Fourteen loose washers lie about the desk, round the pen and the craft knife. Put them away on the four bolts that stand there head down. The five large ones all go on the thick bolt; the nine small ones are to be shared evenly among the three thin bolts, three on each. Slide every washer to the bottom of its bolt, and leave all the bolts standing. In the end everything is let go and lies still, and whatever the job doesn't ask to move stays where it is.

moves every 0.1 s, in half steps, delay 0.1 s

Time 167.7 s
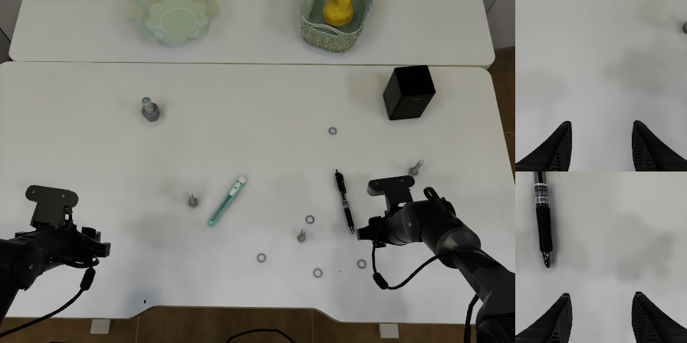C567 R556726311497599516598500518039 L423701306507590543599498489039

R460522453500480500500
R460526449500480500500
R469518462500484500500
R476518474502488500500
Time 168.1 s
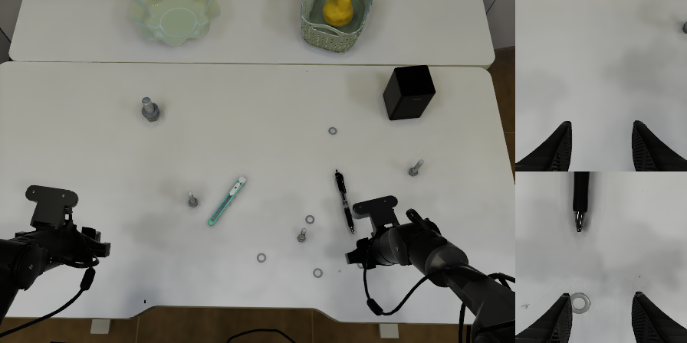C567 R551730303496599514596500527039 L423701306507590543599498489039

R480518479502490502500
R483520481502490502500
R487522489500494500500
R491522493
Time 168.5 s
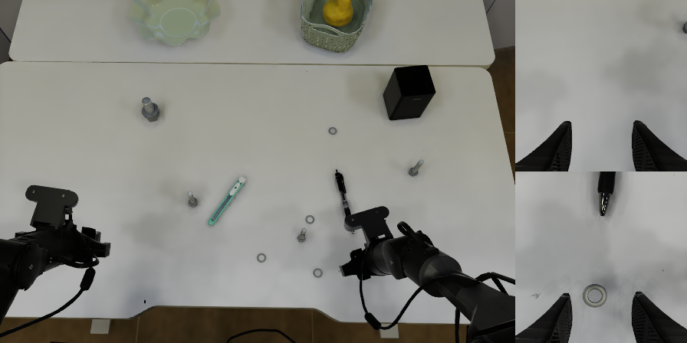C567 R549732301495599515595500531039 L423701306507590543599498489039

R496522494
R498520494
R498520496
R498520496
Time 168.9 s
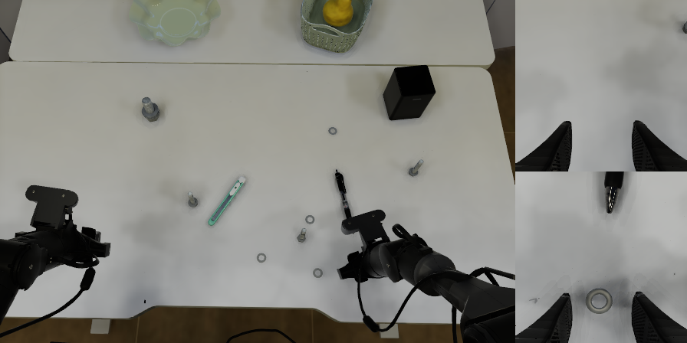C567 R549735301495599515595500531039 L423701306507590543599498489039

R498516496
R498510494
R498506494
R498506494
